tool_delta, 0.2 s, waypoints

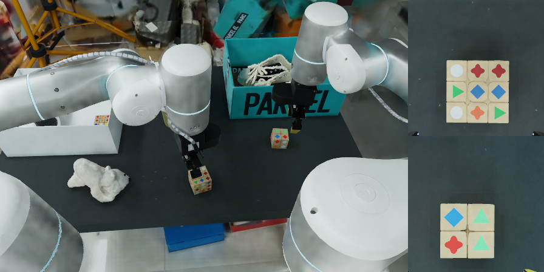R 284 762 694, 0 100 0, 6 0 100, 67. L -42 759 519, 0 100 0, 36 0 -93, 70. Camera 870, 0 77 64, 100 0 0

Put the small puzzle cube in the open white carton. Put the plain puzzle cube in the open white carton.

R510499510500499499507 L513494510500500500511
